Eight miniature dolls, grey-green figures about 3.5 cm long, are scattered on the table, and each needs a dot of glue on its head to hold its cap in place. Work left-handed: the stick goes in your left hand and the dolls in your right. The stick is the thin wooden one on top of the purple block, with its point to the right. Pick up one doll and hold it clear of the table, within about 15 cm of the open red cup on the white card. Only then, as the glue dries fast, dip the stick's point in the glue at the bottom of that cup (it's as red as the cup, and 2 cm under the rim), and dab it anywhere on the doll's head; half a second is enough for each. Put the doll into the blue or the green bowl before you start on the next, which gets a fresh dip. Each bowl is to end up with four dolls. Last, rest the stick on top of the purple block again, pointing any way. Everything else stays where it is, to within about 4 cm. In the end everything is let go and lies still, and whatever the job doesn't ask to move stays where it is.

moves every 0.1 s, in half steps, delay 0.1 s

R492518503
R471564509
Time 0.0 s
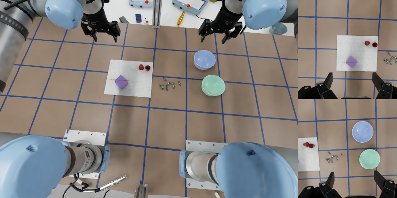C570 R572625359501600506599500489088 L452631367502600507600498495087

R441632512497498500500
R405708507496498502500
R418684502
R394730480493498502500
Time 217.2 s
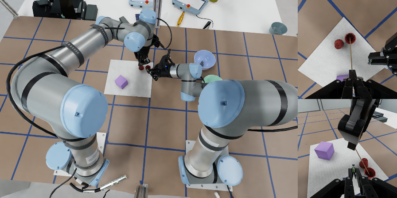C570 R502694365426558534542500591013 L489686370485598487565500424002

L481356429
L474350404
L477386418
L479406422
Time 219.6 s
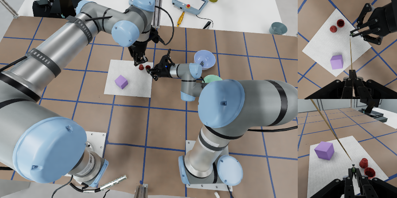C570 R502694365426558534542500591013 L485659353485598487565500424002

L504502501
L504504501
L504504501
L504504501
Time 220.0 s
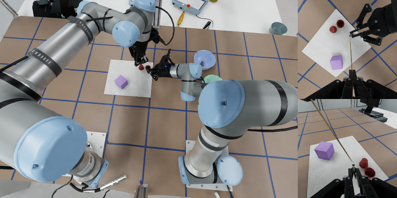C570 R502694365426558534542500591013 L486660353485598488565500424002

L503506500
L503506500
L501506499
L500508500
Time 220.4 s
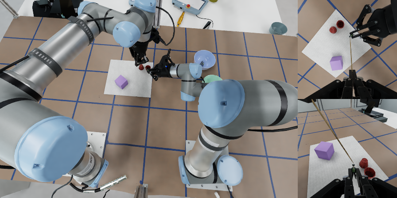C570 R502694365426558534542500591013 L486660354485598488565500424002

L499510499
L499508499
L499508499
L499508499
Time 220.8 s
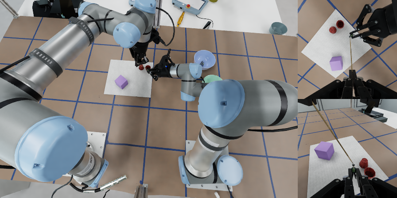C570 R502694365426558534542500591013 L486661353485598488565500424002

L499506499
L499504499
hold
hold
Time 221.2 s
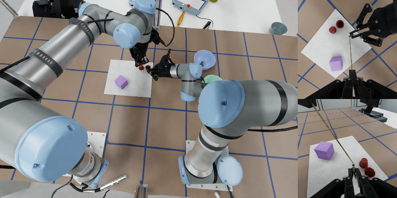C570 R502694365426558535542500591013 L486662353485598488565500424002

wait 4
R503502505
R520506523500502494490
R544514547498504487490
R574526577494508476490
R608534602491512468490
R640538620489514458490
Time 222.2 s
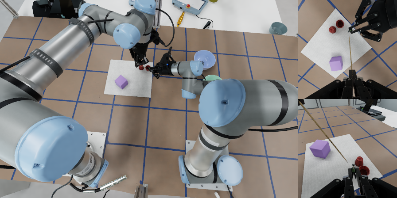C570 R507695370429561535543498590013 L486662353485598488565500424002

R673538628485516451490
R702534628481514443490
R727524618477512439490
R746512603472508435490
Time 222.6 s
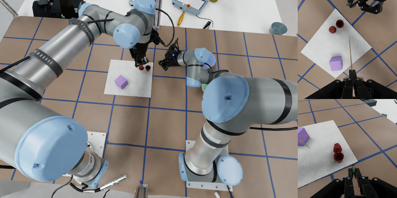C570 R525699385445575536548494587013 L486662353485598488565500424002

R694506572477506450490
R703494553475502450490
R707480535470500452490
R723466520466498448490
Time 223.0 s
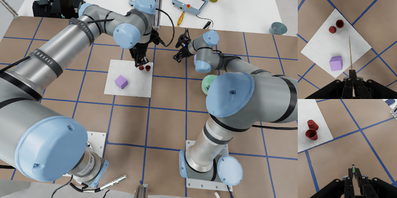C570 R551700396465589529549491587013 L486662353485598488565500424002

R733454504463496448490
R727442489462494450490
R708438477462492455490
R683438470465492464490
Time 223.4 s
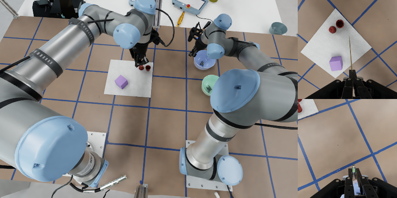C570 R581694398487598513546494589013 L486662353485598488565500424002

R648444469470492470490
R609458474478494480490
R571472481485496487490
R542486486491498492490
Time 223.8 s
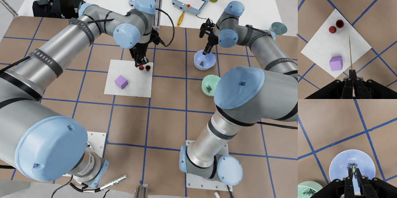C570 R596688395497600503543498590013 L486662353485598488565500424002

R524494492494498495490
R512498495
R507500495
R504502498
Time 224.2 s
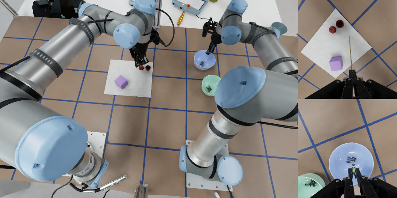C570 R600686394500600500542500591013 L486662353485598488565500424002

R503504497
R501504499
hold
hold
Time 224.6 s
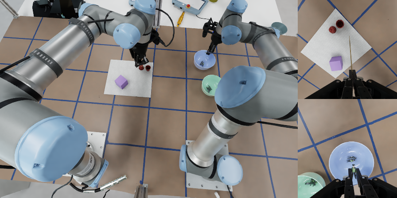C570 R600686394501600500542500591013 L486662353485598488565500424002

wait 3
R500510500
R500520500
R500530500
R500536500
R500540500
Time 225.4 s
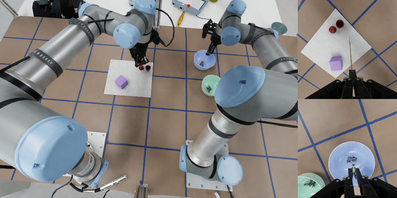C570 R601689394500600499542500591013 L486662353485598488565500424002

R499540499
R499542499
R499542499
R497542500
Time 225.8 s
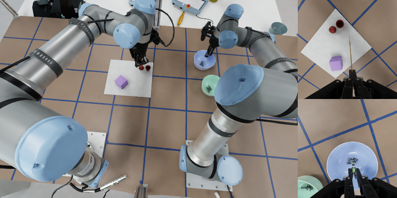C570 R601693393500600499542500591013 L486662353485598488565500424002

R499542501
R499542501
R497542500
R499542499
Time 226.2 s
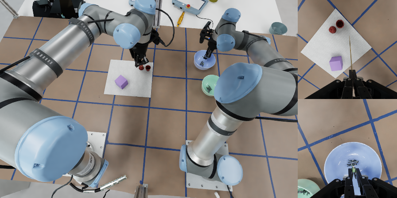C570 R601698393500600500542500591013 L486662353485598488565500424002

R499542499
R499542499
R497542500
R497542500
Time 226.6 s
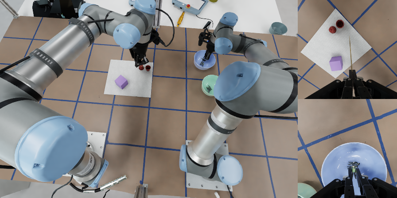C570 R600704393500600500542500591013 L486662353485598488565500424002

R497542500
R497542500
R497542500
R497532500501500501518
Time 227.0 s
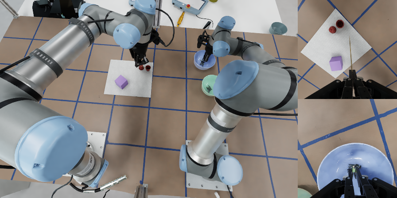C570 R600709393500600500542500591013 L486662353485598488565500424002

R497520500501500501518
R499486499500500500518
R500456500500500500518
R500412500500500500513
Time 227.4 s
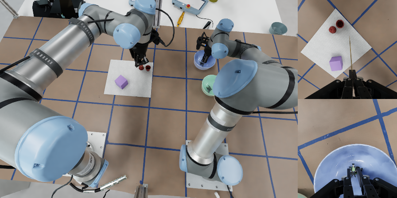C570 R600711393500600499542501591031 L486662353485598488565500424002

R501372501
R501368501
R501372501
R500406500
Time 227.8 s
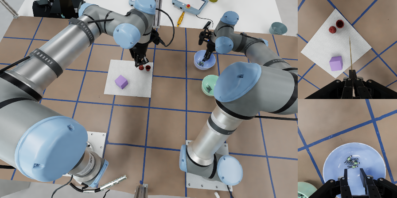C570 R600699393500600499542500591031 L486662353485598488565500424002

R500436500
R500462500
R500478500
R499488501
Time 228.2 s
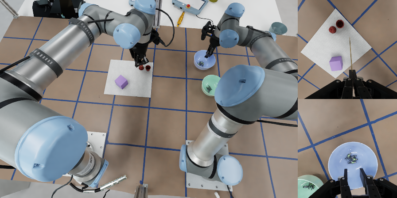C570 R600691393500600499542500591031 L486662353485598488565500424002

R499492501
hold
hold
hold
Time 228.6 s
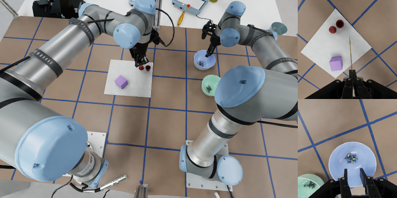C570 R600689393500600500542500591031 L486662353485598488565500424002

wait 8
L500502500497502500498
L494508500496504499498
L485518502491506495498
L476528506488510489498
L465540506485514484498
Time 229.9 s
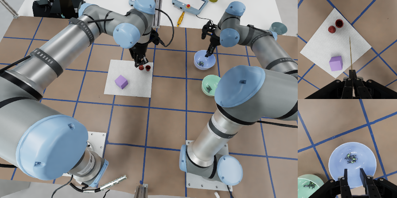C570 R600689393500600500542500591031 L485663353486598486563498423002

L455552505482518478498
L446560506482522473498
L438568503480524466498
L434572502479528460498
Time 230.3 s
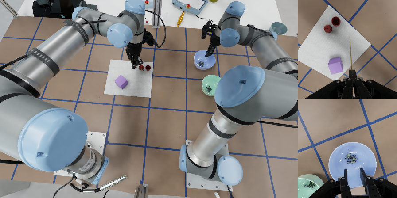C570 R600689393500600500542500591031 L480668354492598480558488419002

L429574501482530454498
L425576500484530448498
L423576499488532444498
L423574499494530441498
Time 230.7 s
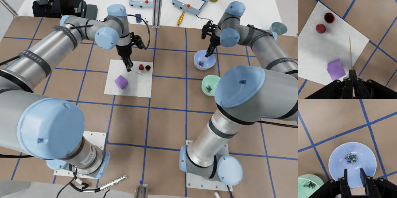C570 R600689393500600500542500591031 L471679354509595471541469414002

L425572497499530438498
L425568497505528435498
L428564497512528433498
L430558497519526434498
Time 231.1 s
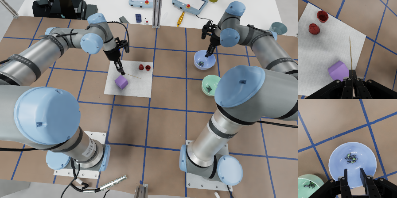C570 R600690393500600500542500591031 L463686354527591467523461411002

L433552497526522435498
L438544498532520437498
L440538498535516440498
L443532500538514446498
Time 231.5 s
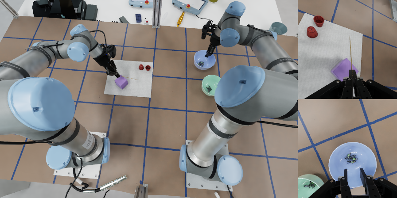C570 R600690393500600500542500591031 L455693354548583471504465406002

L448526501540510450498
L452522503540508455498
L458516502539504462498
L462512503537504468498
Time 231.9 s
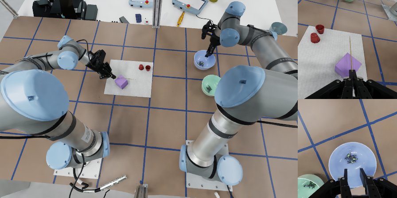C570 R600689393500600500542500591031 L448697354564574481493481402002

L468508503531502474498
L473506503526500480498
L482504502519500485498
L489502501514500491498
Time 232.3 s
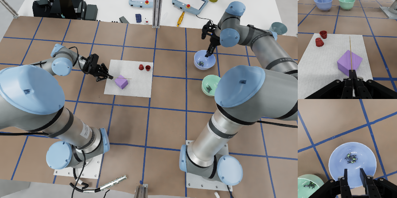C570 R600689393500600500542500591031 L444698354573568490490495401002

L494500500508500494498
hold
hold
hold
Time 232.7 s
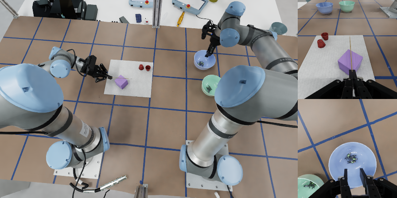C570 R600689393500600500542500591031 L443699354575566493490500400002

hold
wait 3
L500512500
L500522500
L500534500
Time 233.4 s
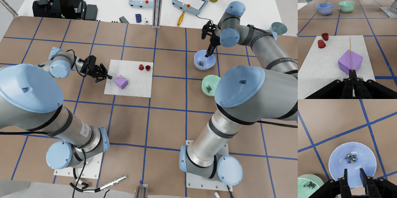C570 R600689393500600500542500591031 L443699354575566493490501400002

L501540499
L501536499
L501532499
L501524499
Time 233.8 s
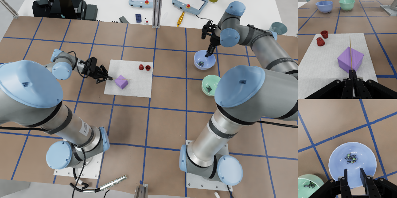C570 R600689393500600500542500591031 L443703354575566493491500400002

L500516500
L500510500499500501524
L500506500499500501524
L500504500499500501524
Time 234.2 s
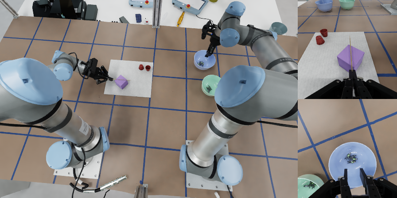C570 R600689393500600500542500591031 L443705354575566493491500400002

L500504500500500500524
L483486501500500500516
L466468502
L448430504
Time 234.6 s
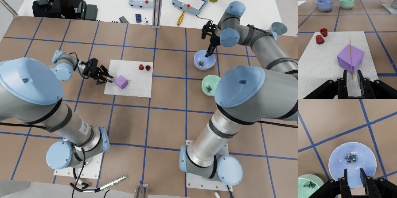C570 R600689393500600500542500591031 L443705354575566493491500400026

L437396508
L438388506
L444390506
L461418505
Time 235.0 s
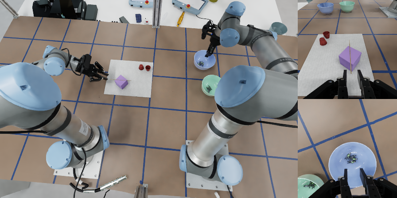C570 R600689393500600500542500591031 L436695355575566493491500400026

L473444503
L485468502
L493482502
L496490502
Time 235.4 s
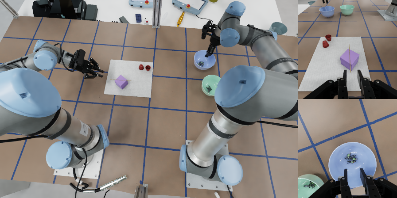C570 R600689393500600500542500591031 L432687355575566493491500400026

L497494503
L499496501
hold
hold
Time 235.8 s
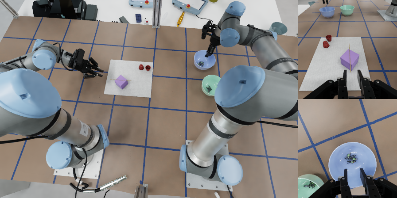C570 R600689393500600500542500591031 L432686355575566493491500400026

hold
hold
hold
hold
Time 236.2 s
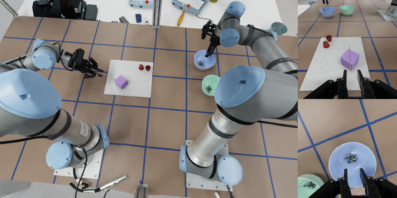C570 R600689393500600500542500591031 L432686355575566493491500400026

hold
hold
hold
hold
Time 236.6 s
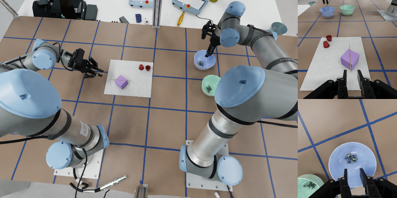C570 R600689393500600500542500591031 L432686356575566493491500400026

hold
hold
hold
hold
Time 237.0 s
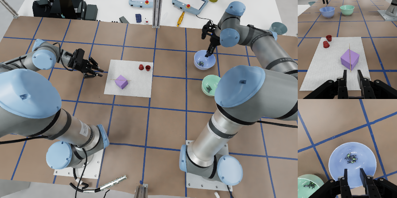C570 R600689393500600500542500591031 L432686355575566493491500400026

done
